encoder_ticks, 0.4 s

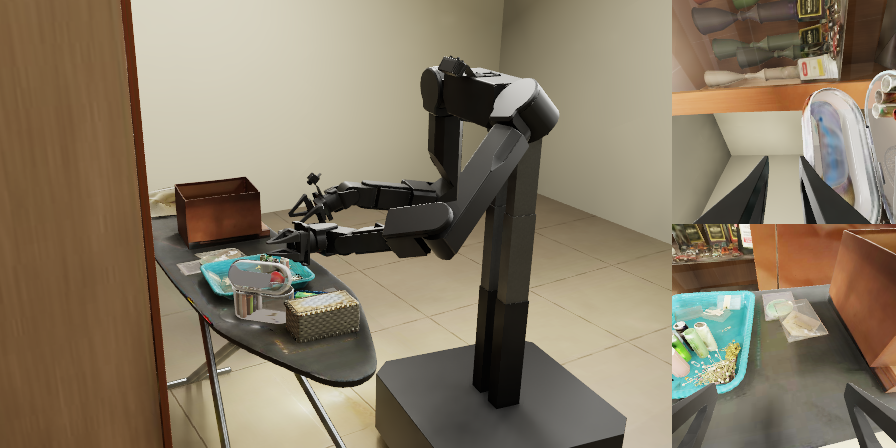R joints 3 5 -2 -104 -6 -1 32, 449 -239 107, 93 -2 -36, -3 -100 -2, 99. L joints 47 -15 -76 64 -45 14 -66, 618 101 167, 97 24 8, 5 11 -99, 23. Camera 1033 1686 823, -32 -88 -34, -94 34 0
2085,2100,2023,863,1984,2038,2410,99,2583,1877,1182,2775,1537,2204,1303,23

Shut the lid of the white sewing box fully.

2085,2100,2023,863,1984,2038,2410,99,2586,1851,1205,2837,1575,2185,1308,24
